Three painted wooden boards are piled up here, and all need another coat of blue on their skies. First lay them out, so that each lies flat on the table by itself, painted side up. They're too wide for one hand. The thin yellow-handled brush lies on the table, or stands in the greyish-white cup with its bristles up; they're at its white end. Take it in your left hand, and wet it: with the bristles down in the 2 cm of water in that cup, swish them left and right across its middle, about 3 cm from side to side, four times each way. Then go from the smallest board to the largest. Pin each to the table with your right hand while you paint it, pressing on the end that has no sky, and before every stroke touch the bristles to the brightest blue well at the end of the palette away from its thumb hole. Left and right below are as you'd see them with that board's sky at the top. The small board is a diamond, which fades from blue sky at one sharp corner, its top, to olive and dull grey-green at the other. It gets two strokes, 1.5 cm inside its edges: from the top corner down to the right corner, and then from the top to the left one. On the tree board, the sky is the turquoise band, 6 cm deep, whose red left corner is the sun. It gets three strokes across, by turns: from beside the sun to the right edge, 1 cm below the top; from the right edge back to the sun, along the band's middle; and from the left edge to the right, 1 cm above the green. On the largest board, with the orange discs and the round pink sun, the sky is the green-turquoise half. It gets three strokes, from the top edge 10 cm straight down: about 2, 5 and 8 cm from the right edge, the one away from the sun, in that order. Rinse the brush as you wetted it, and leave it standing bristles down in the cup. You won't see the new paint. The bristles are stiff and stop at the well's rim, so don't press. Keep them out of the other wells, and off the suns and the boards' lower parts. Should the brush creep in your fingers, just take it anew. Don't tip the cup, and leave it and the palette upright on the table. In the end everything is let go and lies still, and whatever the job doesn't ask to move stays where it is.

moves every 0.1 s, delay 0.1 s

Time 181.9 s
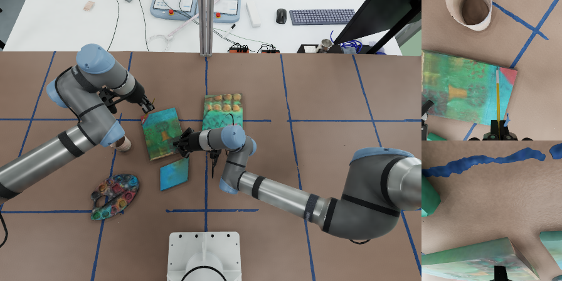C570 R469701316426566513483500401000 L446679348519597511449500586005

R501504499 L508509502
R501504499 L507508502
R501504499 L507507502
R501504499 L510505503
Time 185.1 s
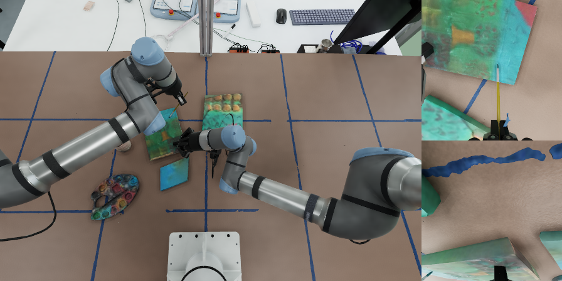C570 R469701316426566513483500401000 L478683359519597511449500586004

R501504499 L520501506
R501504499 L521501505
R501504499 L521501505
R501504499 L516501504
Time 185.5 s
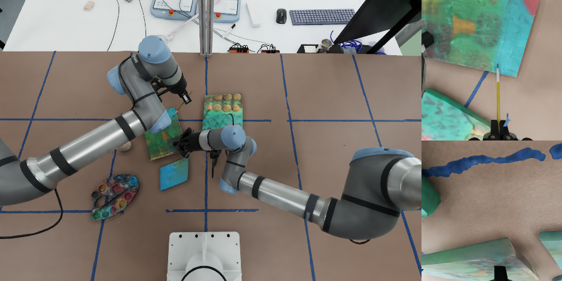C570 R469701316426566513483500401000 L483683361519597511449500586004

R501504499 L511501502
R501504499 L507495501
R501504499 L504489500
R501504499 L503485499
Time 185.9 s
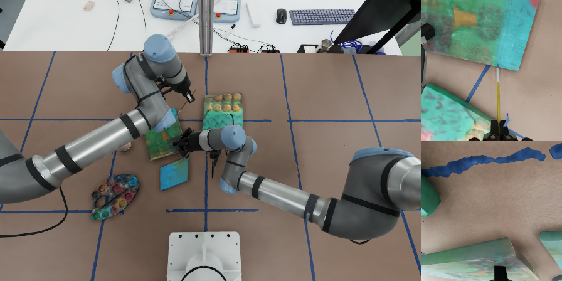C570 R469701316426566513483500401000 L485682362519597511449500586004

R501498499 L502482499
R500492499 L501482500
R500486500 L500484500
R499480500 L500485500
